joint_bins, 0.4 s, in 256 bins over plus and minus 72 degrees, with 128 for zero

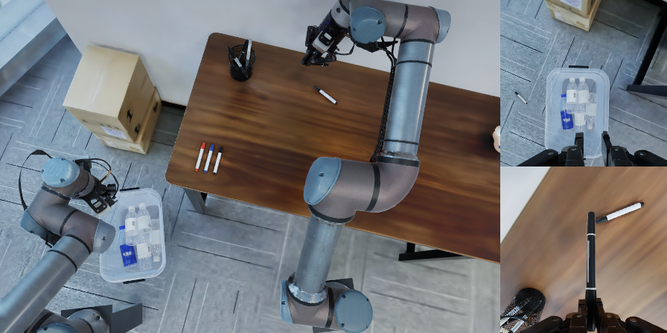R joints 77 -46 26 -58 -72 -125, 738 -363 924, -12 35 -93, -94 -35 -1, 12. L joints 61 -92 126 -124 -90 -212, 424 326 691, 0 0 -100, 6 -100 0, 22. Camera 138 -74 1854, 28 -8 -96, -10 -99 5

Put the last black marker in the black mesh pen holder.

133 105 176 68 142 196 1 145 149 140 96 128 128 64
